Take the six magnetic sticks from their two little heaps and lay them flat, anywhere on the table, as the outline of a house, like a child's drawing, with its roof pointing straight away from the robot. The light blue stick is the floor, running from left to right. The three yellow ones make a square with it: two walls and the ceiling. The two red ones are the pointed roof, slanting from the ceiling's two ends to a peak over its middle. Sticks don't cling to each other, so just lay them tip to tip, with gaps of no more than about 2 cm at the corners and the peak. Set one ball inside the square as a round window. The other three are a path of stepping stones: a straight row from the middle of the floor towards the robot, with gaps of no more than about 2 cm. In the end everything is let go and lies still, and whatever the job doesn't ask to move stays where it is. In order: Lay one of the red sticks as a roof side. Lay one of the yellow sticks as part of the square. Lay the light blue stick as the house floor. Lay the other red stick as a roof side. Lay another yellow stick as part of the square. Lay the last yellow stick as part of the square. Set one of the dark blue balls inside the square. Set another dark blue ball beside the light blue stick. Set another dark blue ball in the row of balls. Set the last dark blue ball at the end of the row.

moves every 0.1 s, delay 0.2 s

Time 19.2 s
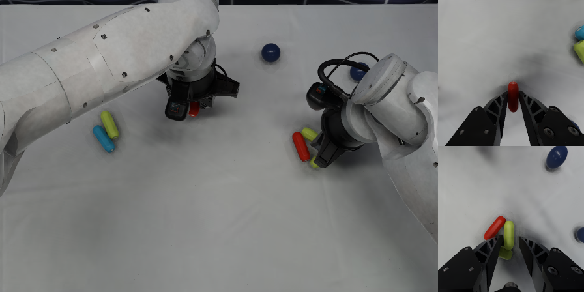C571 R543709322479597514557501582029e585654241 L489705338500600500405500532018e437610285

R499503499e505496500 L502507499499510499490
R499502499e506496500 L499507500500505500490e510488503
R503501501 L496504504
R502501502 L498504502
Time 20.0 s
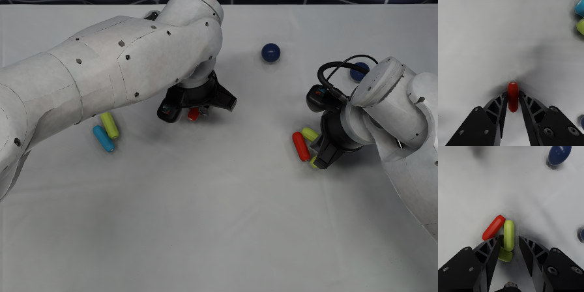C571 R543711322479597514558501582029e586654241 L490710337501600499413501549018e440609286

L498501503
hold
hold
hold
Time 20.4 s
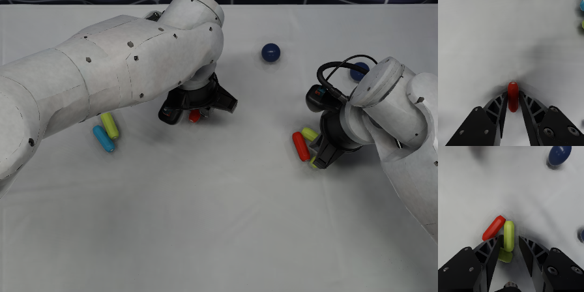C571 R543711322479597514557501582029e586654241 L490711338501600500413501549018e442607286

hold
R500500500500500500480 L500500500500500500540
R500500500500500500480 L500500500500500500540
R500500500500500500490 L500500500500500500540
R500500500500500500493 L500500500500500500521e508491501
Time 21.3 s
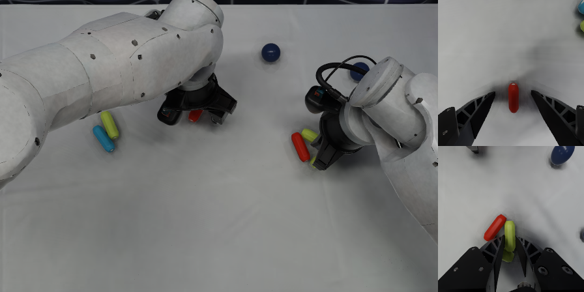C571 R542710321479597513557501582017e586654242 L489710337501600500413501550067e443603287

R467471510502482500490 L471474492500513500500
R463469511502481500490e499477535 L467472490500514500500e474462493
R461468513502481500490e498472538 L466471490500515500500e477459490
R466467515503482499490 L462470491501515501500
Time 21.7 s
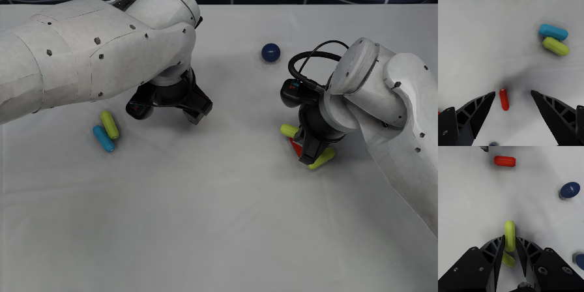C571 R531701322476597508538502592017e584650250 L480701334501600499422501562067e433594285

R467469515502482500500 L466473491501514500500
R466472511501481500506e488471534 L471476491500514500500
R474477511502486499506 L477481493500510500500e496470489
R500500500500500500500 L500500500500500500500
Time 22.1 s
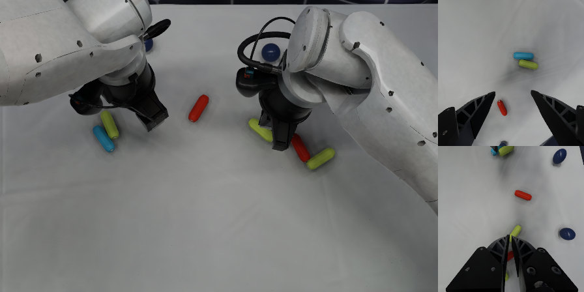C571 R516691324474597501511502599004e581641263 L466691330500600500438500578067e424581281

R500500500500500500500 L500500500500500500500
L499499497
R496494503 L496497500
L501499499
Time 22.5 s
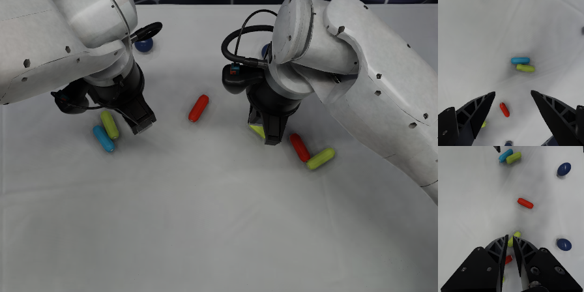C571 R512689325474597499505502600008e579637267 L463689329501600499442501581067e424576279

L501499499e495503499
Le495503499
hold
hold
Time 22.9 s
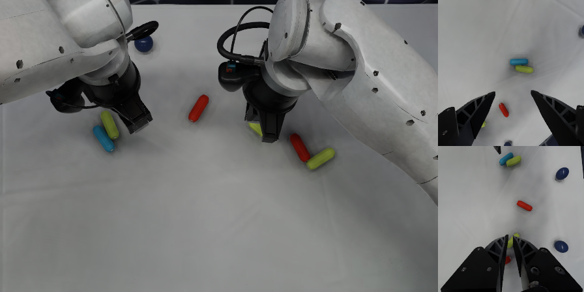C571 R512688325474597500504501600008e579637267 L463688329501600500442501581067e423576279

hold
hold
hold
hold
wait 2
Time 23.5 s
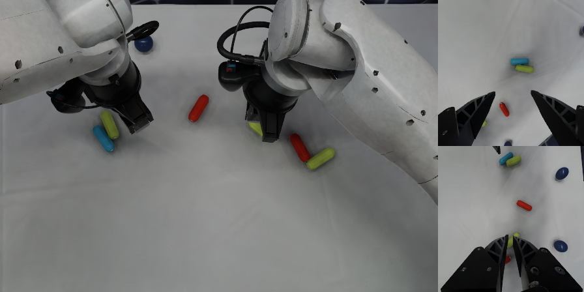C571 R512688325474597500504501600008e579637268 L463688328501600499442501581067e423577279

R501502501500496500528
R502504501500493499528
R502506501500488498516
R501506501500483498500e501484510
R502505501500482499500e501481511
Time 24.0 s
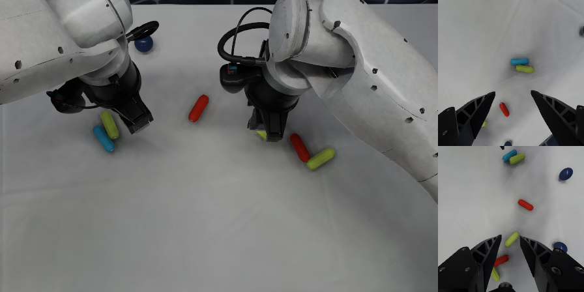C571 R513689326476597498496501600035e579636268 L463688328501600499442501581067e422577279

R506502506501483498500
R505503505501483498500
R501505502501482498500
R501506501501482498500e498485509
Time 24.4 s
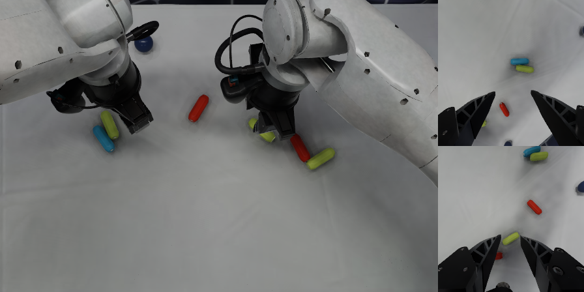C571 R514692326480598492469501595036e578631272 L463688328501600499442501581067e422577279

R501506501501483498500e498482510
R504502506502483498500
R503502505502482499500
R501504502501482499500
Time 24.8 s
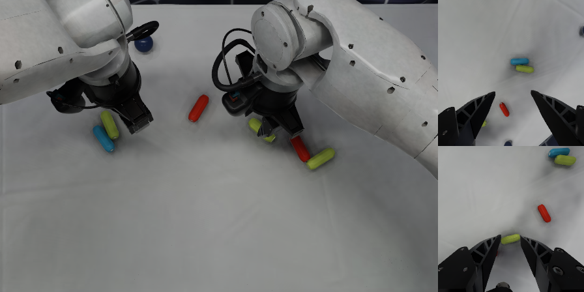C571 R514695325485598489445501583036e577627275 L463688328501600499442501581067e422577279

R501505501501482498500e496485508
R501505501502482498500e497482509
R502501505503482499500
R501501504502483499500
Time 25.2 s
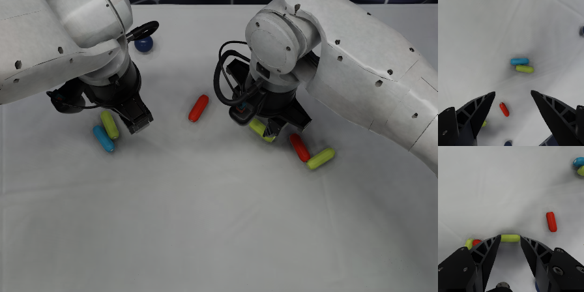C571 R515698325490599487424502565036e575623277 L463688328501600499442501581067e422577279

R500504502502483499500
R500504501502482499500e496486506
R500504501502482499500e497483506
R502500505503482499500
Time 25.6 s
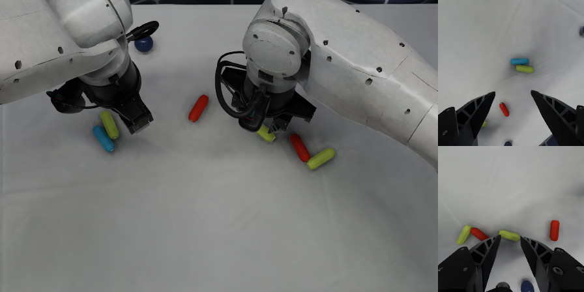C571 R516699326495599488410501543036e574620278 L463688328501600499442501581067e422577279

R500501504502482500500
R500504501501482500500
R500504501502482500500e498490503
R500503501502482500500e499489503
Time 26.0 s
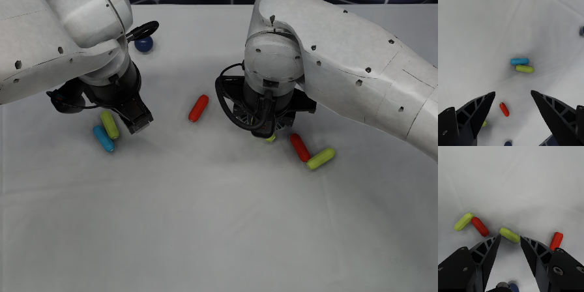C571 R517700327499599490401501517036e573616280 L463688328501600499442501581067e422577279

R500500503503481500500
R499501502502482501500
R500503499501482501500
R500504500502482500500
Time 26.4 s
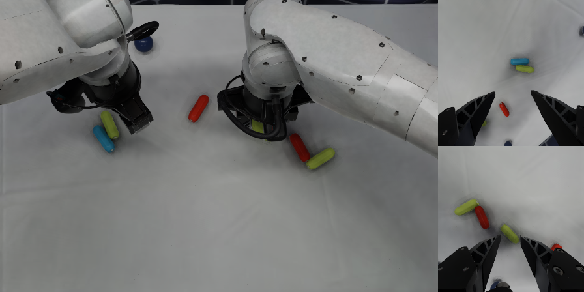C571 R517702327501600493401501490036e572614281 L463688328501600499442501581067e422577279

R500504498502482500500
R499504497501482501500e502497500
R499504498501482502500e498477505
R501501501501482501500
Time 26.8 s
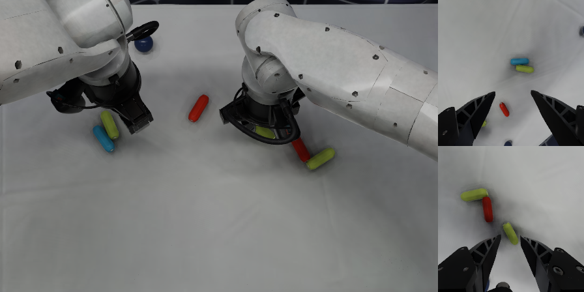C571 R517703327503600497407501463036e573613280 L463688328501600499442501581067e422577279

R502495506503481500500
R500495506503482500500
R499497503502482501500
R498498502501487501500
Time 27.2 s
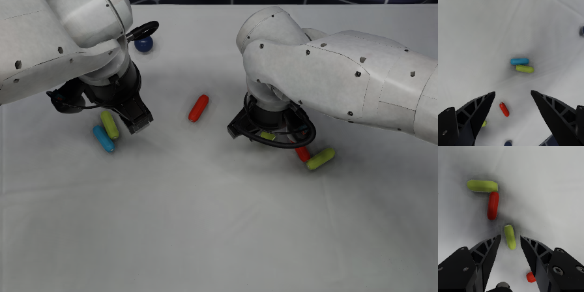C571 R518705327501600498420500440036e571604282 L463688328501600499442501581067e422577279

R500499501501493500500
R499500499500497500500e494490502
Re494490502
R498498502
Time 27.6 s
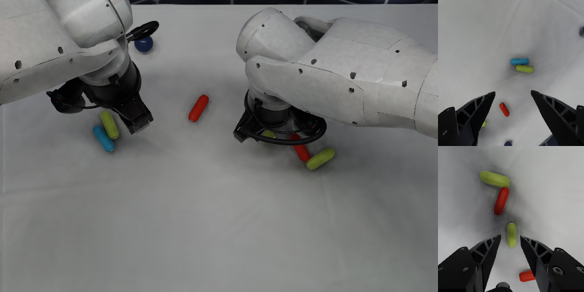C571 R518705327500600500430500428036e570600283 L463688328501600499442501581067e422577279

R498499501
hold
hold
R498505501
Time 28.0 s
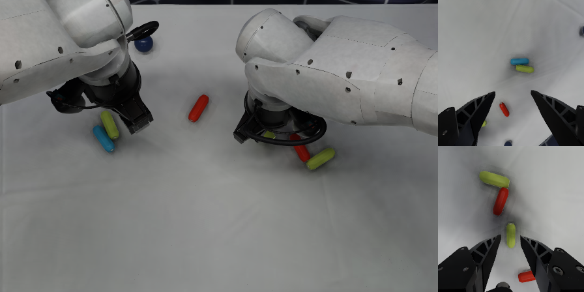C571 R518705327501600500431500428036e569599283 L463688328501600499442501581067e422577279

R497509502
R497510500
R499509499e487491504
R500507499e485486504
R500501504
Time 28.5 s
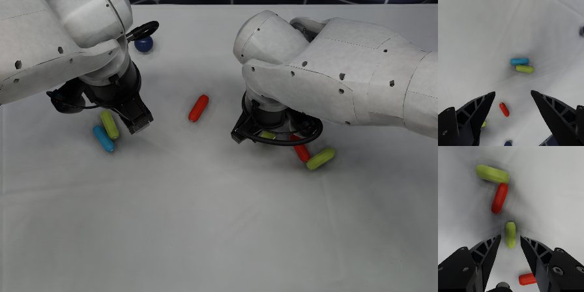C571 R517708328500600499430500428036e567600284 L463688328501600499442501581067e422577279

R498501503
R500504501
R501506500e487491503
R501506500e485489503
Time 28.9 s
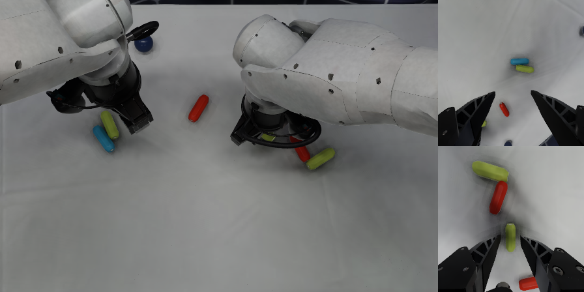C571 R517709328500600500431500428036e563597285 L463688328501600499442501581067e422577279

R499499503
R498498503
hold
hold
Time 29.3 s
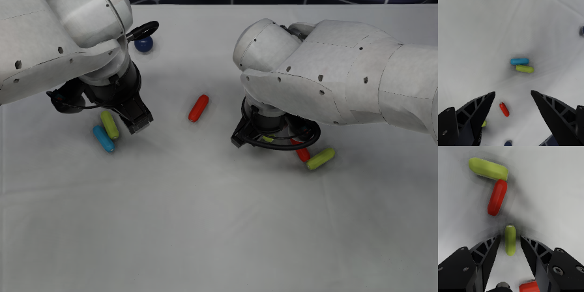C571 R517711328500600500431500428036e559595285 L463688328501600499442501581067e422577279

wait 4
R500499500500500500473
R500499500500500500473
R500500499500500500485
R500500499500500500493e491491501
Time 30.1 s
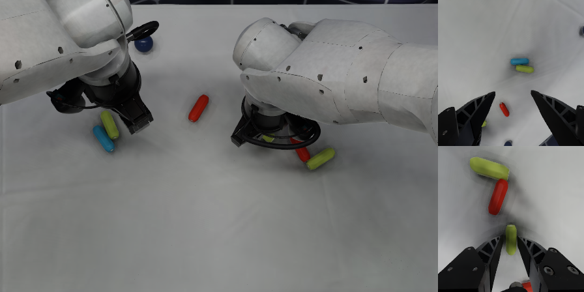C571 R517711328500600500431500428021e559594285 L463688328501600499442501581067e422577279

R499494499500499500493e490485500
R497487500500497499493
R490484501500492500490
R487485502501486500490
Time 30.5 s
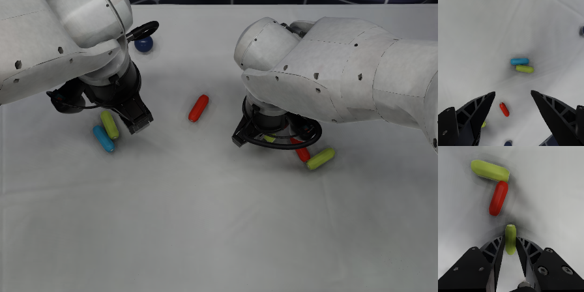C571 R517710328500600500431500428017e557591285 L463688328501600499442501581067e422577279

R481484501501483500490e480483500
R478483501500482500490e475482499
R476481503501480499490
R474481505501481500490
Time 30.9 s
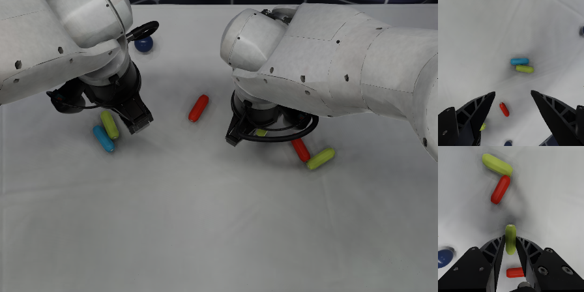C571 R511704328500600499446499416017e552587285 L463688328501600499442501581067e422577279

R475483504501481500490
R477484504501481500490
R480487503501481500490
R482488503501482499490
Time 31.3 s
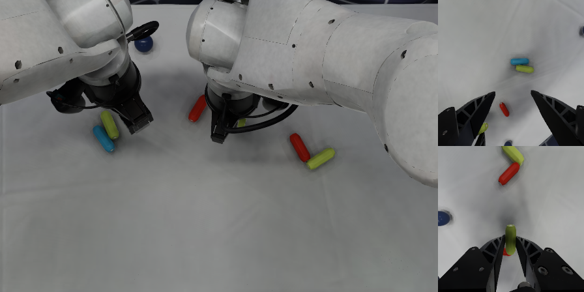C571 R501697328500600499472499404017e543582284 L463688328501600499442501581067e422577279

R486491502501487499490
R488492503501491500490
R494496502500495500490
R498498502
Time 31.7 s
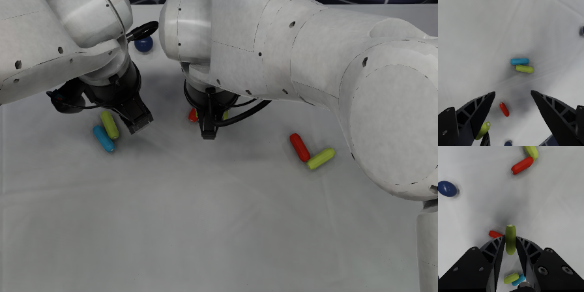C571 R495693328500600500494500400017e537580283 L463688328501600499442501581067e422577279

hold
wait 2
R500506500 L493506498
R500513501 L486512496
R500518500 L481518494
